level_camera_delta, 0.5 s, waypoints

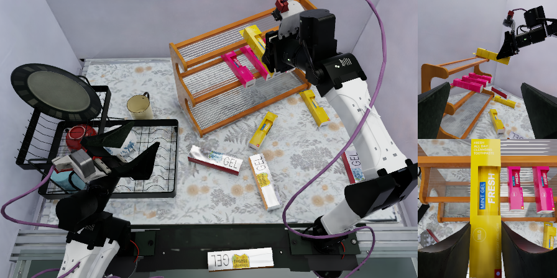R 152 582 598, -42 43 80, 89 0 46, 34. L -166 579 351, 50 -58 64, 72 -13 -68, 91. Camera 941, -2 86 50, 100 2 0

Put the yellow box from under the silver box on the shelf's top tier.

R452502598504500501493 L500500500
